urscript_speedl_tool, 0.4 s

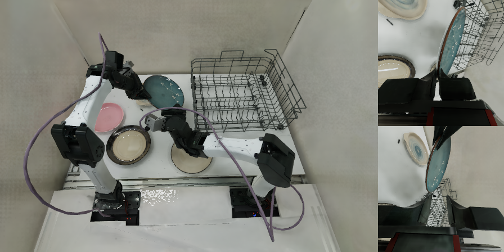R -53 620 445, -38 21 90, 24 -92 32, 41. L -180 617 520, 46 77 43, 78 -59 21, 7. Camera 857, 1 86 51, 100 -1 0

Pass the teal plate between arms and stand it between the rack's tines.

speedl(in_tool([0.000, 0.000, 0.000, 0.00, 0.00, 0.00]), a=5) # right
rq_move(130) # right
speedl(in_tool([-0.007, 0.009, -0.004, 0.02, -0.01, 0.03]), a=5) # left
rq_move(255) # left
